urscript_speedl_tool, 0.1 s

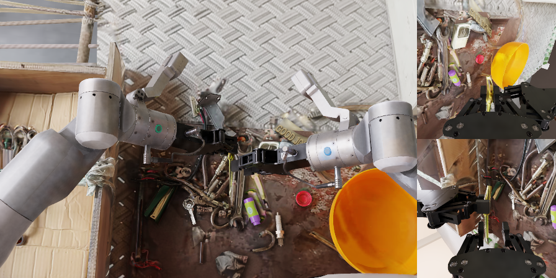R 63 797 207, -74 67 1, 67 74 -2, 27. L 34 802 241, 74 67 0, 67 -74 1, 10. Camera 988, 0 95 31, 100 0 0

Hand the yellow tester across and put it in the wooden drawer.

speedl(in_tool([-0.012, 0.012, -0.060, -0.02, 0.01, 0.03]), a=5) # right
rq_move(155) # right
speedl(in_tool([0.029, -0.001, -0.123, 0.10, 0.29, -0.24]), a=5) # left
rq_move(255) # left
